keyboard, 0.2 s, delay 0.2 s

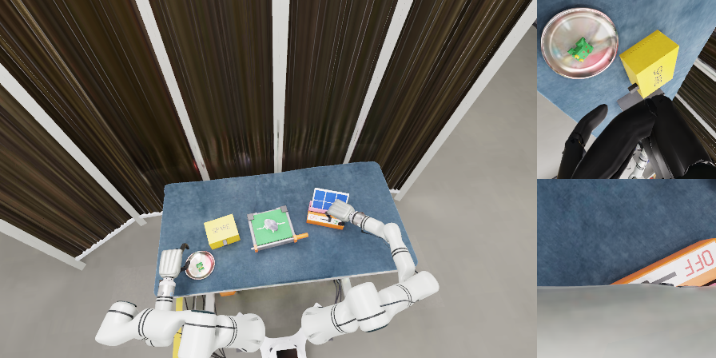R 280 1220 568, -17 97 -18, -78 -2 63, 43, tips -20 93 114, -35 128 136, -30 86 77, -42 85 60, -61 80 54. L -365 1141 379, 51 72 47, -6 -52 85, 45, tips 12 90 118, 34 127 143, 31 83 84, 45 84 68, 61 80 58. Camera 1296, -2 83 55, 100 3 0

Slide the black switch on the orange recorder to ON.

R> d20 r12 s18 i1 e4 j3 z21 thumb -1 -3 3 index 0 5 0 L> z5
